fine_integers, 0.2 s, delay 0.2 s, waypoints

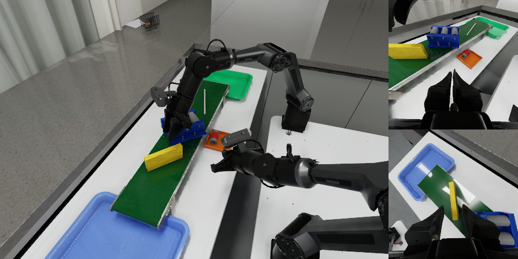R 391 108 189, 29 44 -85, 66 -73 -15, 39. L 212 96 139, 57 -60 -55, -73 -69 -1, 0. Camera 152 588 683, 23 -70 -67, -95 -31 0
39093,10799,18898,-25803,-9331,-6196,3915,21218,9560,13889,22801,-9884,12239,0

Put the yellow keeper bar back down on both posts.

40160,12973,18588,-25430,-11003,-7924,3932,21215,9545,13928,22783,-10018,12122,0
